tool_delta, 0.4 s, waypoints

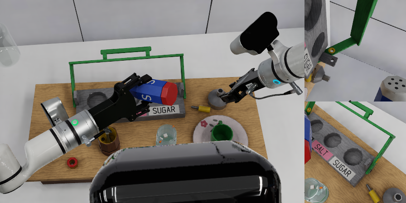R 178 731 445, -36 90 27, 66 4 75, 34. L -12 694 425, 81 4 58, -22 -91 36, 48. Camera 971, 0 87 50, 100 0 0

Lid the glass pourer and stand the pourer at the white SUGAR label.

R459531544488503512499 L538497501522500594456
